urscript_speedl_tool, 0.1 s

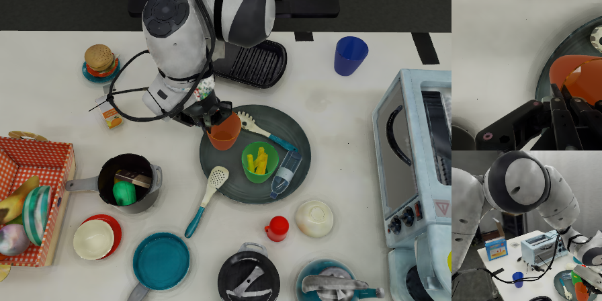R -38 742 427, 13 99 3, 99 -13 0, 5. Camera 826, 0 89 45, 100 0 0

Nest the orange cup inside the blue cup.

speedl(in_tool([0.009, 0.010, -0.092, 0.00, 0.00, 0.00]), a=5)
rq_move(255)
